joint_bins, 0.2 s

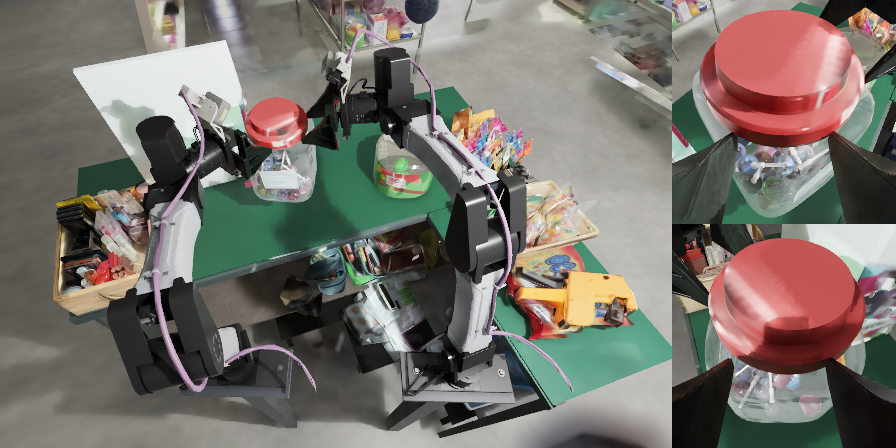R joints 21 111 102 -11 -63 -21, 418 89 309, 7 99 -15, 100 -6 5, 69. L joints 17 71 54 9 55 5, 377 199 298, 78 -62 -9, -62 -79 4, 68. Camera -169 15 834, 55 2 -84, 2 -100 -1

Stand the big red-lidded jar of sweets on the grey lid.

117 121 126 121 126 125 199 112 138 140 128 122 125 200
